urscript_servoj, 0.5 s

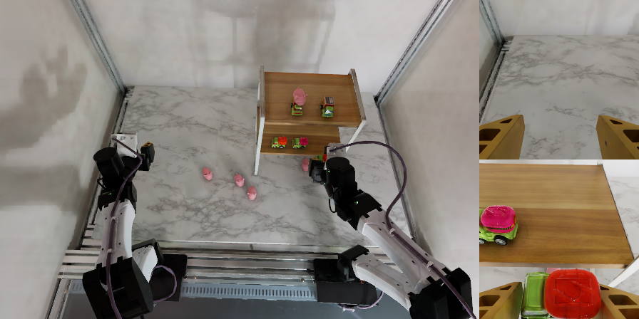R joints 28 56 34 -11 22 13, 310 -224 190, 86 1 -51, 1 -100 0, 46. L joints 22 56 31 2 20 9, 336 369 212, 93 -2 -36, -2 -100 0, 49. Camera -127 47 978, 48 0 -88, 3 -100 2
servoj([0.4810, 0.9707, 0.6004, -0.1991, 0.3848, 0.2270]) # right
rq_move(129) # right
servoj([0.3843, 0.9851, 0.5492, 0.0408, 0.3509, 0.1633]) # left
rq_move(119) # left

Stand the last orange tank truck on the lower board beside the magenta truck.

servoj([0.3656, 1.1946, 0.6711, 0.1082, 0.3012, 0.1634]) # right
rq_move(158) # right
rq_move(117) # left
